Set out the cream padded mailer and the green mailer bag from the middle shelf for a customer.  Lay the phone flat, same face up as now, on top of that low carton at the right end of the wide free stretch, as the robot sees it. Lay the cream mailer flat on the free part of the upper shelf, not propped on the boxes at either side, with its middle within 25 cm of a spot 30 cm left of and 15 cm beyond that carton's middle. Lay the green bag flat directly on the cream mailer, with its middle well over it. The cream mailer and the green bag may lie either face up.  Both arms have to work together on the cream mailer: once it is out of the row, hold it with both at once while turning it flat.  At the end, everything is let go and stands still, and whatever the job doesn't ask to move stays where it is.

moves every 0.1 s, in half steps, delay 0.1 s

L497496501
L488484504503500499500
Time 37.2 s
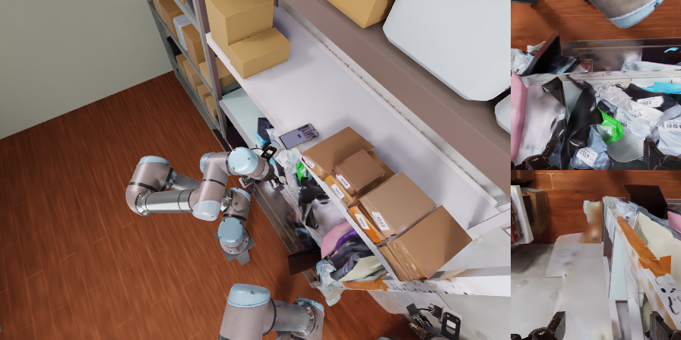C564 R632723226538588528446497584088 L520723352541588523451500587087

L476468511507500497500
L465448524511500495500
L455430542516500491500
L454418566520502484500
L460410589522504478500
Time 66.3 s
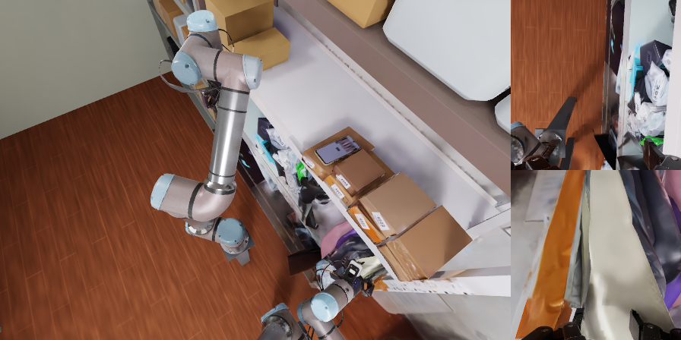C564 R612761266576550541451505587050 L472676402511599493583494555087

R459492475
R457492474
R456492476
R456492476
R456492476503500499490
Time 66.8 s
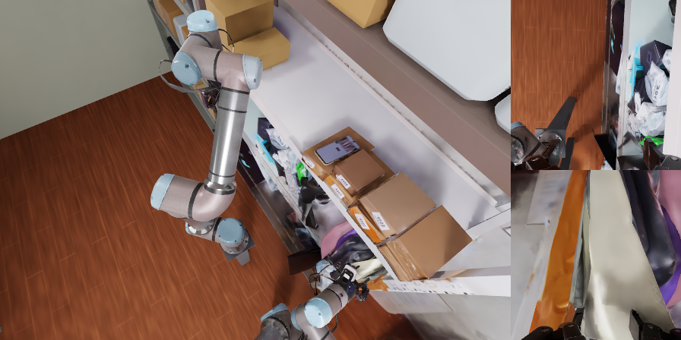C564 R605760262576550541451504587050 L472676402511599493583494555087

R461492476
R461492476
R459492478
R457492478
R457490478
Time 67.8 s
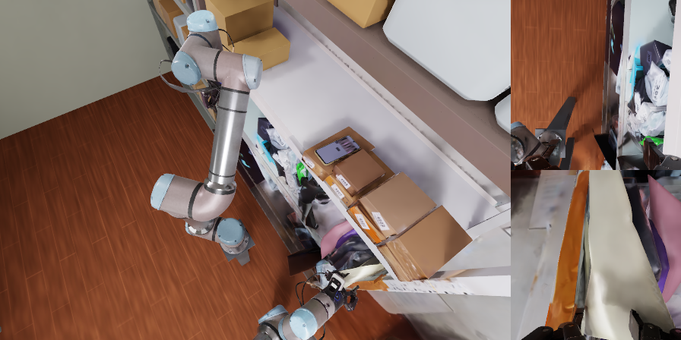C564 R593757256576550541451503587050 L472676402511599493583494555087

R456488483
R456486483500504500490
R456484483
R456484483503504499490
R456484483503504499490
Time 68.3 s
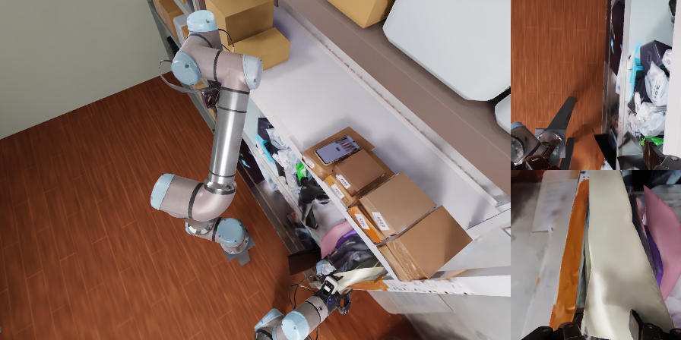C564 R586757253576550540452503587050 L472676402511599493583494555087

R455484485
R458484484501504498490
R458484484
R458484484
R456484483
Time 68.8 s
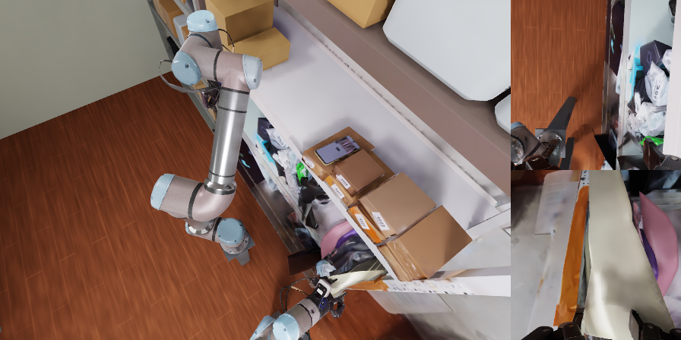C564 R579755250577550539453503588050 L472676402511599493583494555087

R456484483501502498490
R454484482
R454486482
R454486482
R459486482500502500490
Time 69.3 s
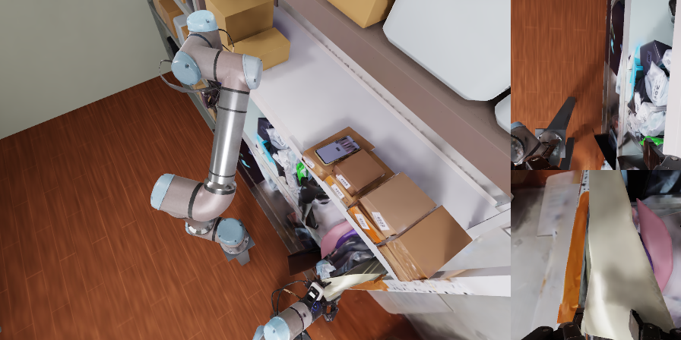C564 R573753248578550538454503589050 L472676402511599493583494555087

R459484482
R459484482
R457484481
R457484481
R457484481
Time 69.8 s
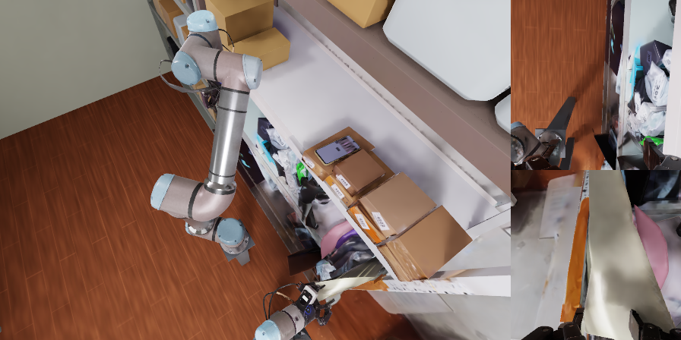C564 R566752245578550538455503589050 L472676402511599493583494555087

R457484481
R457482481
R459484482
R459482482
R457482481
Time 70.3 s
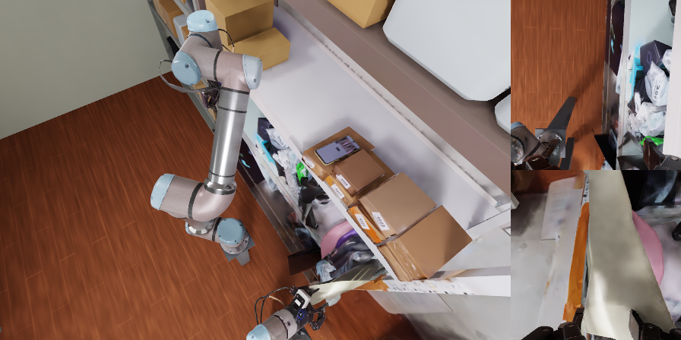C564 R560750242578551537455503589050 L472676402511599493583494555087

R457482481
R457482481
R457482481
R457482481
R457482481
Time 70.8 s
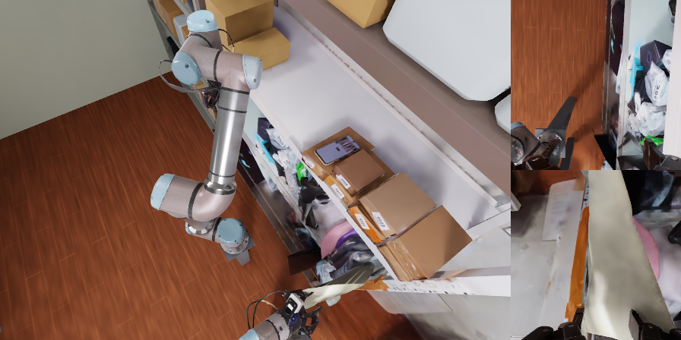C564 R553748239578550537455503589050 L472676402511599493583494555087

R459482482
R459482482
R458482484
R456482483
R456482483
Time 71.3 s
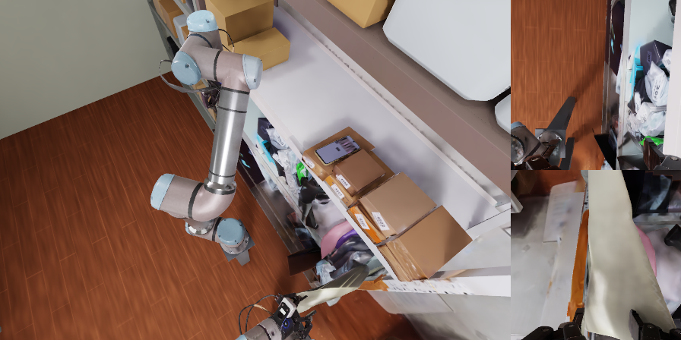C564 R547746236578550537455503589049 L472676402511599493583494555087

R456482483
R454482482
R454482482
R456482483
R458482484
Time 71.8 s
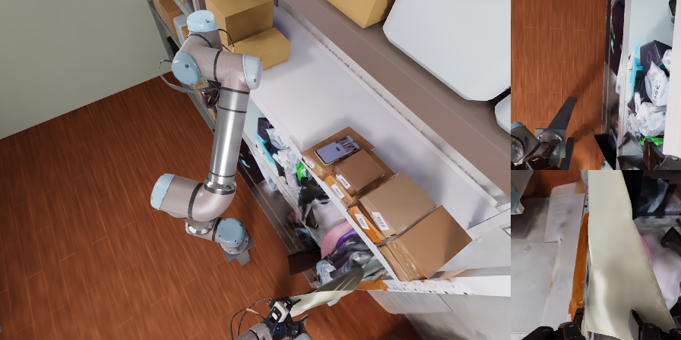C564 R541744233578550537455503589049 L472676402511599493583494555087

R458482484
R457482486
R455482485
R455482485
R455482485
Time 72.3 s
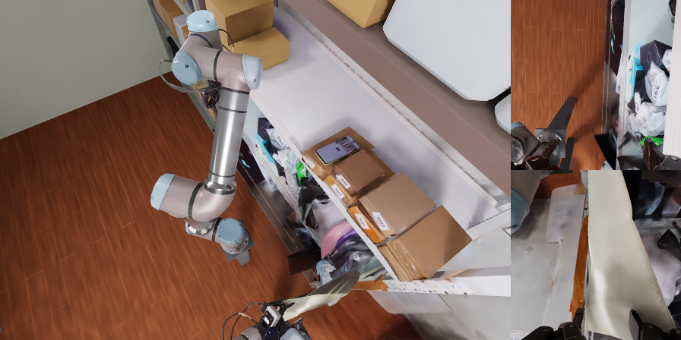C564 R534741231578550538455503589049 L472676402511599493583494555087

R455482485
R455482485502502501490
R458484487
R461484486
R464486488
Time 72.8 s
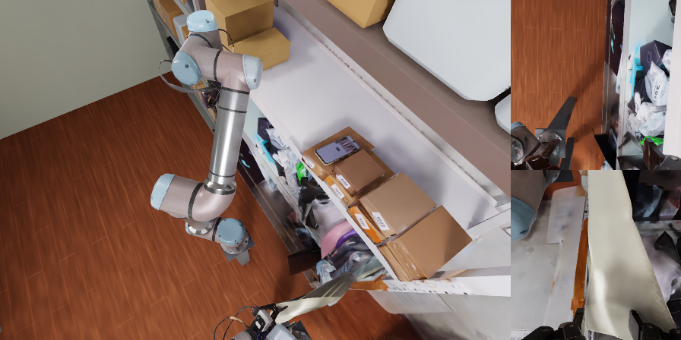C564 R528739228578550537455503589049 L472676402511599493583494555087

R466488490
R469488492
R472490491
R476490493
R478492493
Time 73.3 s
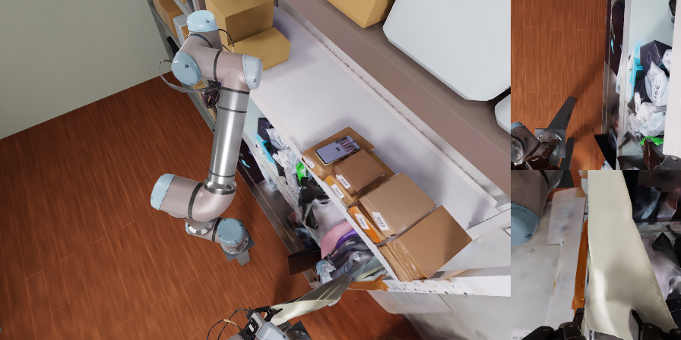C564 R523737227578550537456503590049 L472676402511599493583494555087

R480492494
R482494495
R483494496
R483494496
R485494497
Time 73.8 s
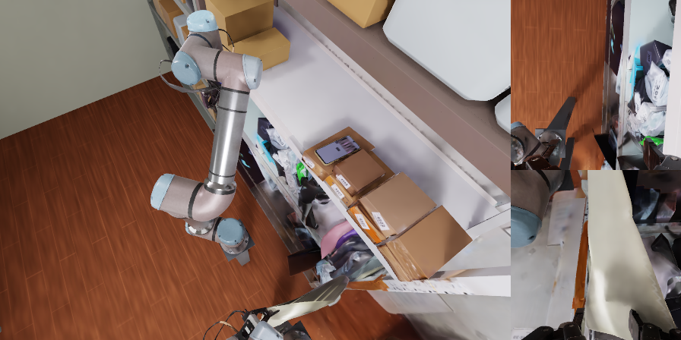C564 R521736226578550537456503590049 L472676402511599493583494555087

R487494498
R488496497
R489496498
R489496498
R489496498
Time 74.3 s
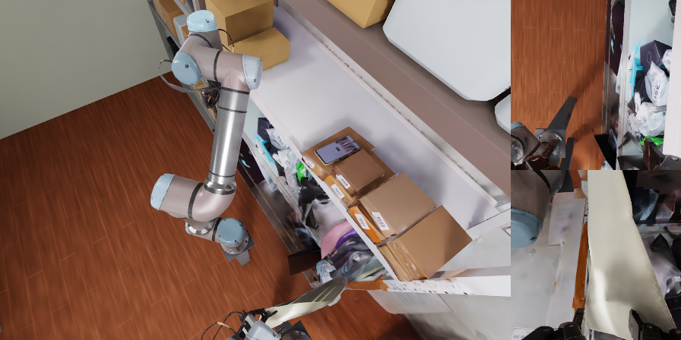C564 R519735225578550537456503590049 L472676402511599493583494555087

R491496499
R491496499
R491496499
R491496499
R489496498
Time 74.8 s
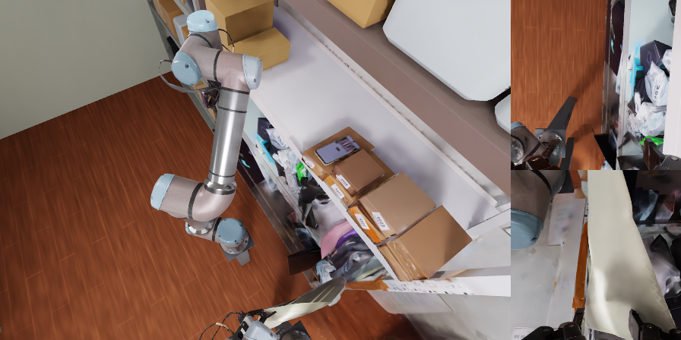C564 R518735225578550537456503590049 L472676402511599493583494555087

R489496498
R491496499
R494498498
R496498499
hold
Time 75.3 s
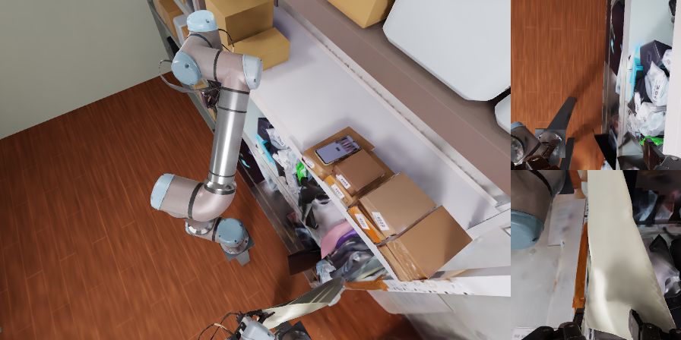C564 R517735224578550537456503590049 L472676402511599493583494555087

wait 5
R495498511498496499490
R490496522498492499490
R485494533499486497490
R482492541499482497490
R480492544499480497490
R482492546499478497490
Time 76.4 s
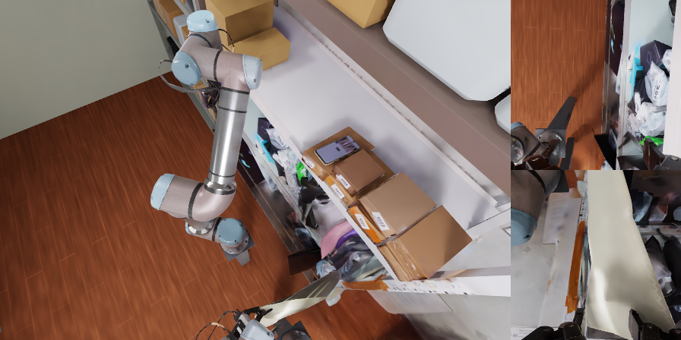C564 R515734228576550541451503587049 L472676402511599493583494555087

R485494538498482499490
R485494538498482499490
R485494538498482499490
R482492541498482499490
R483492544498480499490
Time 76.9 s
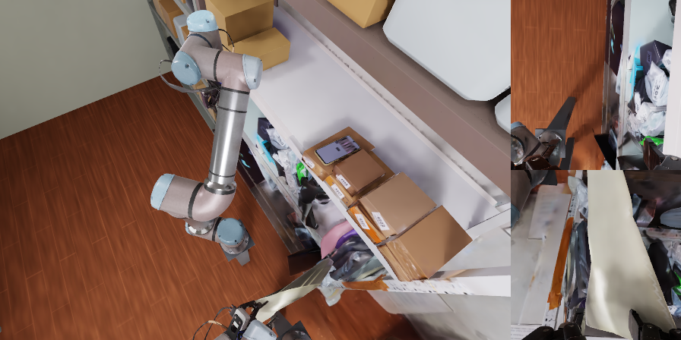C564 R512733234572550548443504582049 L472676402511599493583494555087

R482492546499480497490
R482492546499480497490
R486494536499482497490
R487494537498484499490
R489492538498482499490
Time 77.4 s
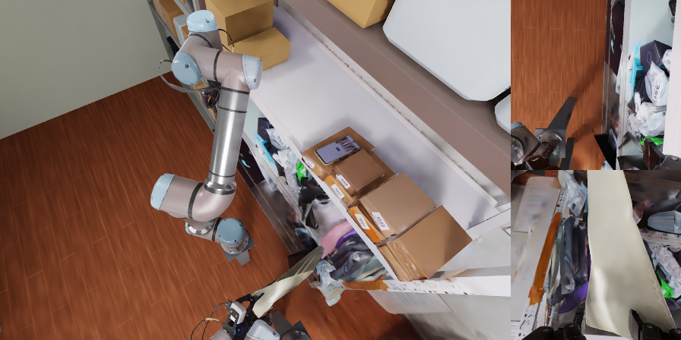C564 R509731240567550555435505576049 L472676402511599493583494555087

R490492544497482498490
R491492547497482498490
R490490548498480496490
R490490548499480497490
R491492547499482497490
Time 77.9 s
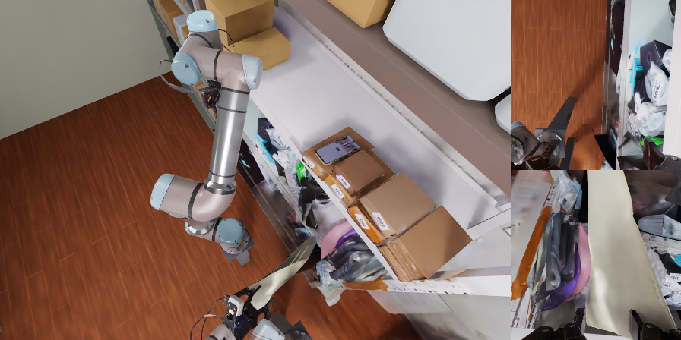C564 R507730247562550560428507569049 L472676402511599493583494555087

R493492546498482499490
R496492545498484499490
R498492547497484498490
R500490548497484498490
R498490549497484498490
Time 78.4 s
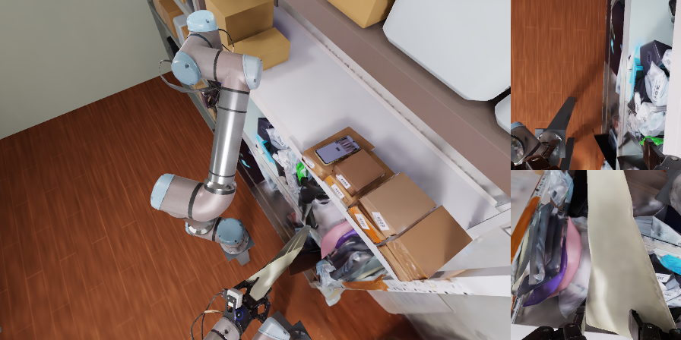C564 R506729254557550565422508562049 L472676402511599493583494555087

R500492550497482498490
R500492550497482498490
R500492548498484499490
R501492546498484499490
R501492546498484499490
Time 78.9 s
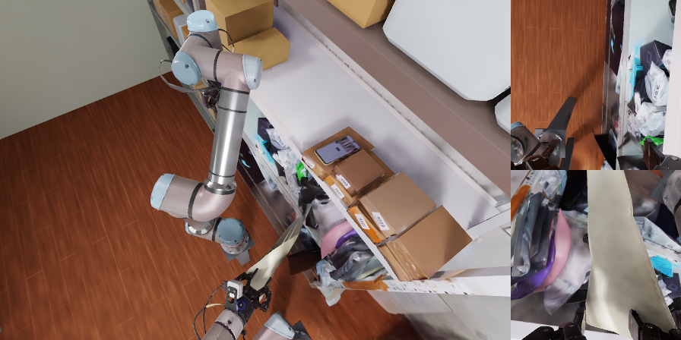C564 R505727261551551569417509555049 L472676402511599493583494555087

R501492546497484498490
R501492549497484498490
R501492549497484498490
R500492550497484498490
R500492550497484498490
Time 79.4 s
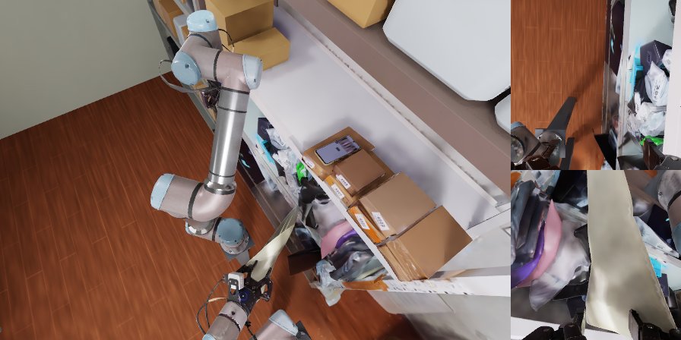C564 R505726268546552572413510548049 L472676402511599493583494555087

R500492550497484498490
R501494549497484498490
R501494549498482499490
R501494549498482499490
R501492549498482499490
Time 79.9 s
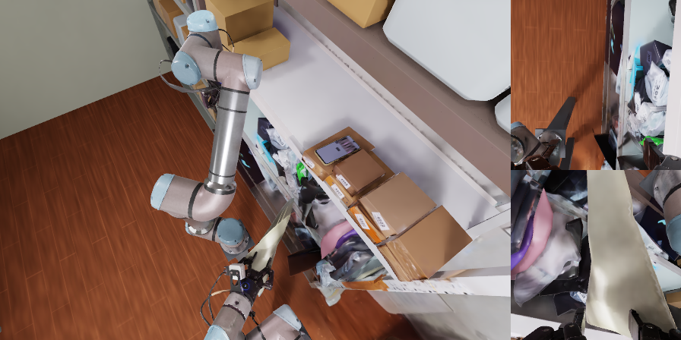C564 R505725276540553575409512540049 L472676402511599493583494555087

R500492550497484498490
R500492550497484498490
R500492550497484498490
R500490550498484499490
R500490550498484499490
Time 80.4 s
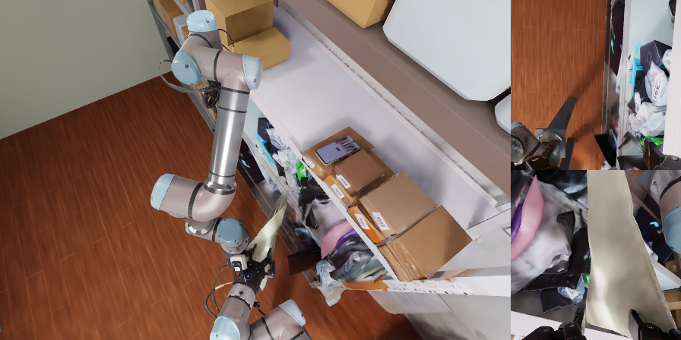C564 R505724283533553578406513531049 L472676402511599493583494555087

R500488550498484499490
R500488550498484499490
R500488548498482499490
R500486548498482499490
R500486548498482499490
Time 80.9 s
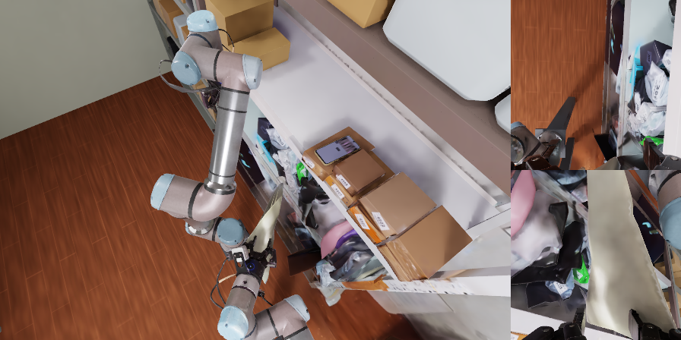C564 R505722291527554580404514523049 L472676402511599493583494555087

R501486549498484499490
R500488548498484499490
R500486548497484501490
R500486548497484501490
R500484548499484502490
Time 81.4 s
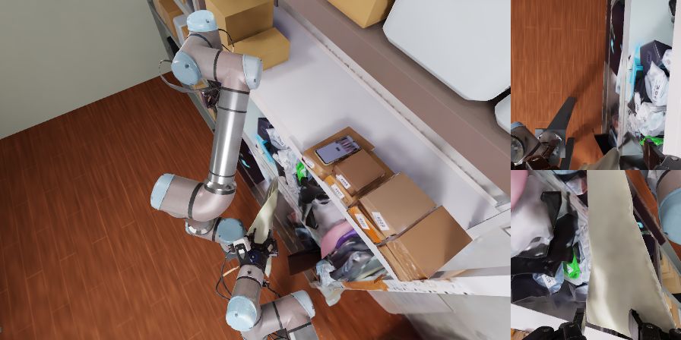C564 R505720298520555581402514514049 L472676402511599493583494555087

R501484549500484500490
R501484549500482500490
R501482549500482500490
R501482549500482500490
R500484543500484500490
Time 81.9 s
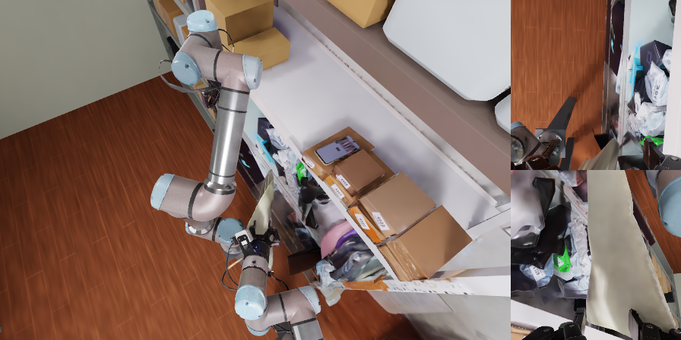C564 R505718305513556582401514506049 L472676402511599493583494555087

R500482543499484502490
R500482543499484502490
R502480544499484502490
R501480546499484502490
R501480546499482502490
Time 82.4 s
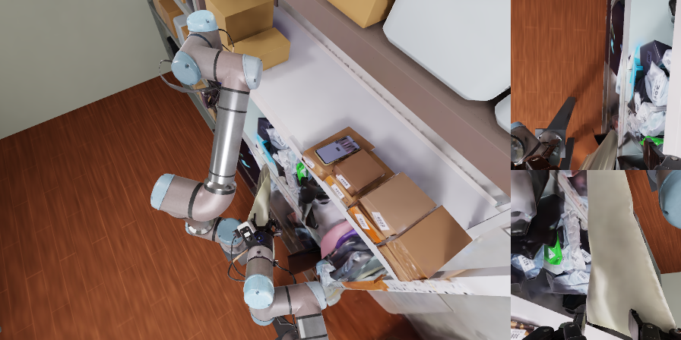C564 R504716311505556582401513497049 L472676402511599493583494555087

R501480546499482502490
R501480546499482502490
R501482542502484501490
R501482542502484501490
R501480542502484501490
